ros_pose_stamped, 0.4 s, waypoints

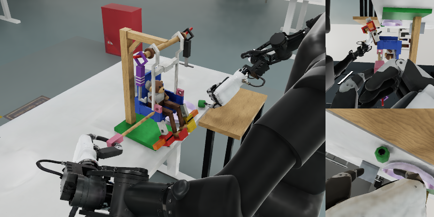R 410 -244 55, 84 1 -53, -26 89 -38, 53, tips -3 92 204, -5 168 212, -16 119 142, -33 121 143, -50 129 144. L 433 287 177, -4 -99 -15, 100 -3 -3, 19, tips 40 112 198, 44 155 201, 41 120 137, 59 124 134, 77 131 132. Camera -9 727 686, 46 -70 -55, -83 -55 1
right_pose: {position: {x: 0.4097, y: -0.2443, z: 0.0549}, orientation: {x: -0.211, y: 0.850, z: -0.109, w: 0.470}}
right_gripper: {position: 0.0534}
right_thumb: {thumb_x: -0.0028, thumb_y: 0.0918, thumb_z: 0.2043}
right_index: {index_x: -0.0053, index_y: 0.1683, index_z: 0.2122}
right_middle: {middle_x: -0.0156, middle_y: 0.1189, middle_z: 0.1424}
right_ring: {ring_x: -0.0326, ring_y: 0.1215, ring_z: 0.1427}
right_little: {little_x: -0.0504, little_y: 0.1292, little_z: 0.1441}
left_pose: {position: {x: 0.4326, y: 0.2866, z: 0.1773}, orientation: {x: 0.538, y: 0.533, z: -0.477, w: 0.445}}
left_gripper: {position: 0.0191}
left_thumb: {thumb_x: 0.0405, thumb_y: 0.1119, thumb_z: 0.1978}
left_index: {index_x: 0.0438, index_y: 0.1550, index_z: 0.2011}
left_middle: {middle_x: 0.0414, middle_y: 0.1201, middle_z: 0.1365}
left_ring: {ring_x: 0.0585, ring_y: 0.1235, ring_z: 0.1341}
left_little: {little_x: 0.0766, little_y: 0.1310, little_z: 0.1320}

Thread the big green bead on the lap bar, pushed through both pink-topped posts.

right_pose: {position: {x: 0.4152, y: -0.2467, z: 0.0528}, orientation: {x: -0.192, y: 0.862, z: -0.103, w: 0.459}}
right_gripper: {position: 0.0495}
right_ring: {ring_x: -0.0326, ring_y: 0.1215, ring_z: 0.1426}
left_pose: {position: {x: 0.4326, y: 0.2866, z: 0.1774}, orientation: {x: 0.537, y: 0.534, z: -0.478, w: 0.444}}
left_gripper: {position: 0.0000}
left_index: {index_x: 0.0438, index_y: 0.1543, index_z: 0.2008}
